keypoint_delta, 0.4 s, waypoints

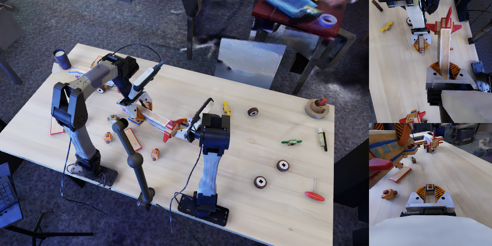R -33 1006 619, -82 28 49, 53 9 84, 31. L -166 872 595, 48 81 -34, -56 -2 -83, 31. Camera 1037, 0 85 53, 100 0 0

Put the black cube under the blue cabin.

R490508493507484516471476466 L500501500519501528483500476
